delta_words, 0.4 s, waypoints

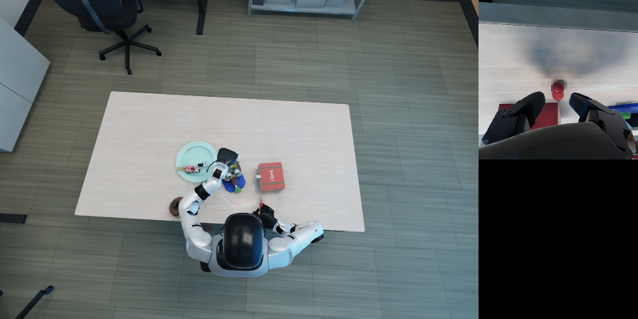R 132 1100 104, -1 73 68, -100 0 -2, 28, tips -9 64 130, -10 98 129, -47 41 57. L -30 961 299, 0 100 -1, 58 1 81, 21, tips 3 69 122, 2 97 128, 45 46 56. Camera 1132, 1 95 32, 100 -1 0

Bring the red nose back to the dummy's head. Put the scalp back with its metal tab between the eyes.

R tipaway 0 open 7t500500500i500499500 L left 44 up 40 near 25 tipnear 2 ccw 4 tipright 2 open 9t500500500i500500500m500500500
